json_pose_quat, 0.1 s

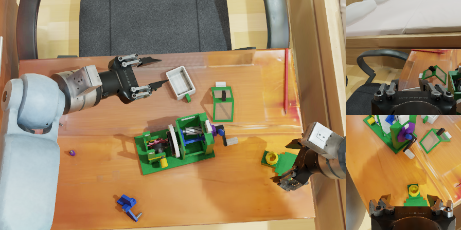R 314 -243 73, 18 31 -93, 86 -52 0, 78. L 505 1 157, 38 -74 -55, -92 -30 -23, 43. Camera 102 -2 1099, 31 -2 -95, -5 -100 0
{"right": {"position": [0.314, -0.243, 0.073], "rotation": [0.091, -0.857, -0.483, -0.157], "gripper": 0.078}, "left": {"position": [0.505, 0.001, 0.157], "rotation": [0.188, 0.679, -0.559, 0.438], "gripper": 0.043}}

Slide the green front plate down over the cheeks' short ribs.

{"right": {"position": [0.315, -0.261, 0.066], "rotation": [0.093, -0.847, -0.502, -0.149]}, "left": {"gripper": 0.044}}
